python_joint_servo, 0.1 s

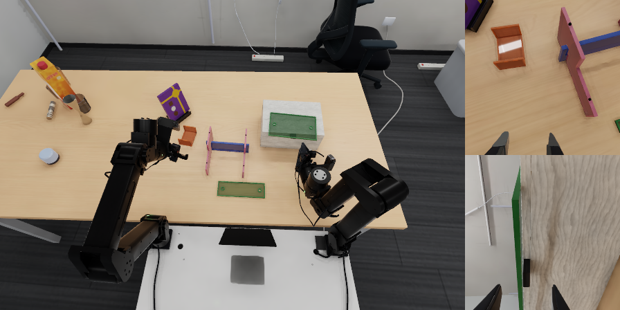R joints 32 91 6 84 26 87, 324 -197 106, 99 8 -9, -8 -5 -100, 32. L joints -2 53 54 -49 11 13, 263 260 190, 61 -21 -76, -33 -94 -1, 24. Camera -189 31 905, 51 3 -86, 4 -100 -2
right.servo_j([0.559, 1.595, 0.108, 1.457, 0.456, 1.520])
right.gripper.move(0.032)
left.servo_j([-0.033, 0.920, 0.942, -0.859, 0.186, 0.228])
left.gripper.move(0.024)

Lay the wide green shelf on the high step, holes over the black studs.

right.servo_j([0.556, 1.676, 0.136, 1.594, 0.485, 1.523])
left.gripper.move(0.026)
